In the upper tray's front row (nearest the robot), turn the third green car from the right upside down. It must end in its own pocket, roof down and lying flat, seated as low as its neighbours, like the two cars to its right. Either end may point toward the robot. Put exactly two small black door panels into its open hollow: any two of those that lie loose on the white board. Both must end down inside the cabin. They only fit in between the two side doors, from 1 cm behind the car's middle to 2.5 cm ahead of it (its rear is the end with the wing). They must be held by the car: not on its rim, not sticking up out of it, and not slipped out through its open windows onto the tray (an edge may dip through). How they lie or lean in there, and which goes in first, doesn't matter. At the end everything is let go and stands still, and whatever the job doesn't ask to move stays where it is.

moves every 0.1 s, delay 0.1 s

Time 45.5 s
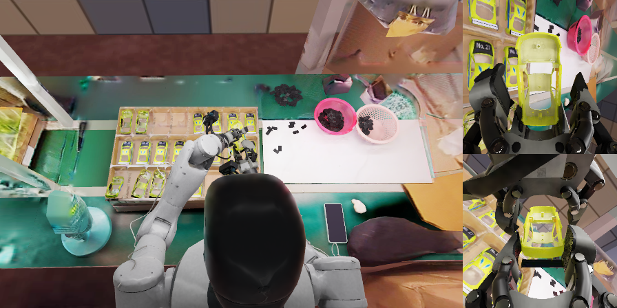C567 R515756372468489594569429515055e582765251 L512760382551564557570430515078e442748282

hold
hold
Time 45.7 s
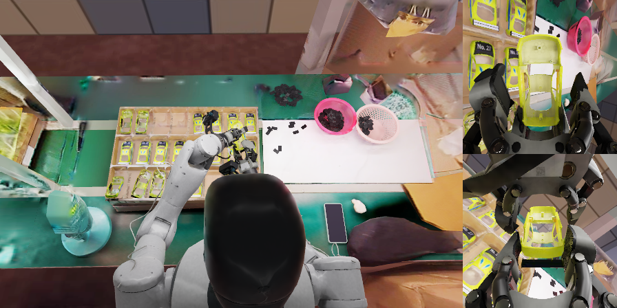C567 R515756372468489594569429515055e582765251 L512760383551564558570430515078e442748282

hold
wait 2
L502502503500499500488
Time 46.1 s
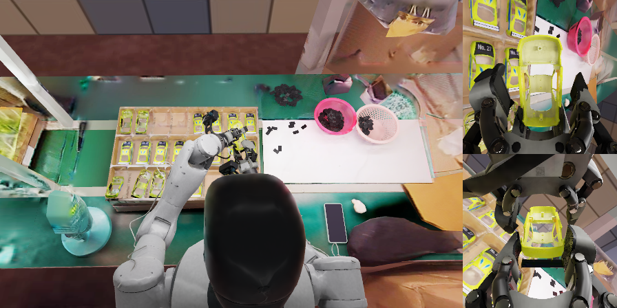C567 R515756372468489594569429515055e582765251 L511760383551564558570431515078e442748282

L504504507500499501488
L505503505499500501460
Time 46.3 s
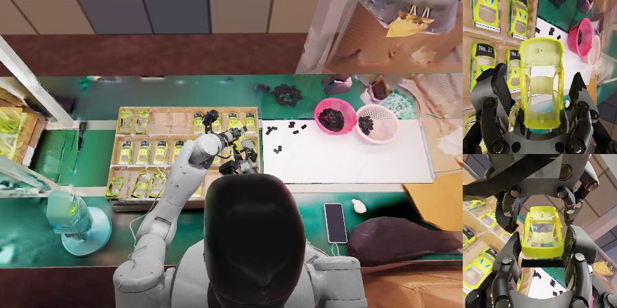C567 R515756372468489594569429515055e582765251 L511761384550564558570431516071e442748282

L503500502500500500460
L501499500500500500460
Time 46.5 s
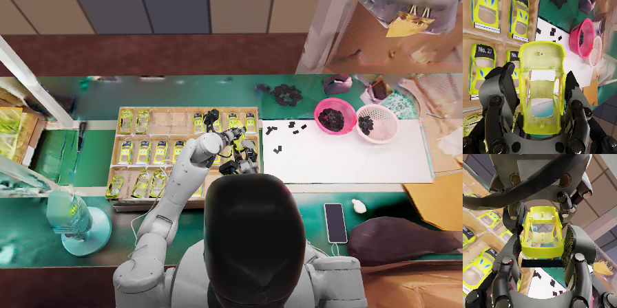C567 R515756372468489594569429515055e582765251 L512761385550565558571431516058e443747283

L501499500500500500460
L501499500500500500460
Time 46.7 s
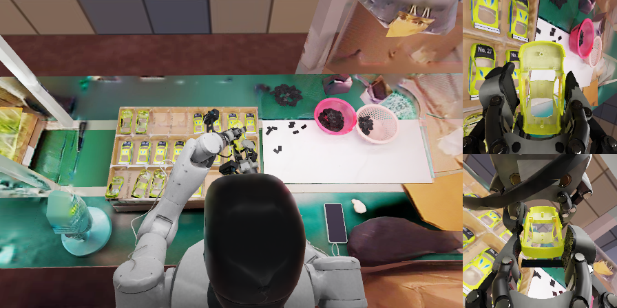C567 R515756372468489594569429515055e582765251 L512761385550565558571431516058e443747283

R499500500500500500517
R499500500500500500517
